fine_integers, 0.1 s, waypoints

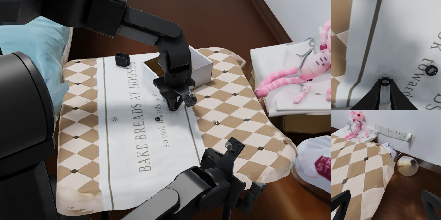R 436 -280 70, 92 0 -39, 0 -100 1, 99. L 511 51 13, -2 1 -100, -97 23 2, 13. Camera -76 -633 764, 48 59 -65, 77 -63 0
43641,-27992,7026,26119,73,17359,9933,51089,5091,1266,19500,-24534,-371,1296

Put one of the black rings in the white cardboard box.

43693,-27881,6966,26102,70,17374,9912,50689,4824,2726,19317,-24571,-374,536
